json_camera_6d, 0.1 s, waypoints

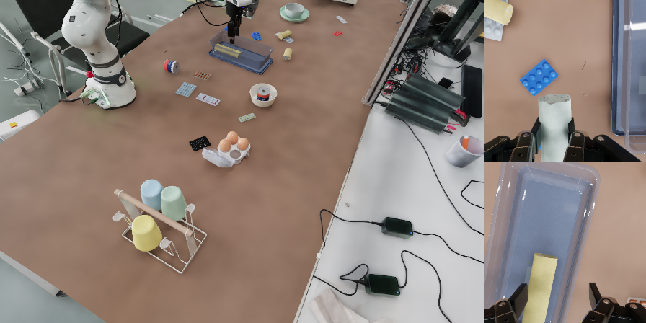R -37 -583 1316, -2 61 79, -26 76 -59, 74. L 25 -773 1438, -2 59 81, -51 69 -52, 31. Camera 848, 4 -59 -81
{"right": {"position": [-0.037, -0.583, 1.316], "rotation": [0.966, 0.217, -0.143, -0.259, 0.761, -0.594], "gripper": 0.074}, "left": {"position": [0.025, -0.773, 1.438], "rotation": [0.862, 0.421, -0.284, -0.507, 0.687, -0.520], "gripper": 0.031}}

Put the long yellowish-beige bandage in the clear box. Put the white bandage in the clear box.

{"right": {"position": [-0.023, -0.546, 1.293], "rotation": [0.996, 0.089, -0.012, -0.079, 0.804, -0.589], "gripper": 0.075}, "left": {"position": [-0.013, -0.731, 1.412], "rotation": [0.870, 0.422, -0.257, -0.492, 0.694, -0.526], "gripper": 0.000}}
